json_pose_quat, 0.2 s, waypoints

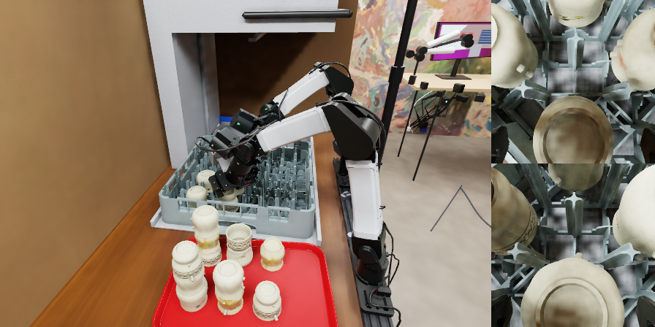R 410 -45 104, 40 43 -81, 72 -70 -1, 82. L 410 63 117, 39 -38 -84, -70 -72 0, 87. Camera 207 764 624, 17 -85 -49, -98 -19 -2
{"right": {"position": [0.410, -0.045, 0.104], "rotation": [0.124, -0.877, -0.368, -0.281], "gripper": 0.082}, "left": {"position": [0.410, 0.063, 0.117], "rotation": [0.106, 0.889, -0.360, 0.262], "gripper": 0.087}}

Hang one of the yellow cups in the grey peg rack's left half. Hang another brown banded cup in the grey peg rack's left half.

{"right": {"position": [0.408, -0.042, 0.161], "rotation": [0.126, -0.862, -0.355, -0.338]}, "left": {"position": [0.407, 0.067, 0.166], "rotation": [0.107, 0.877, -0.345, 0.316]}}
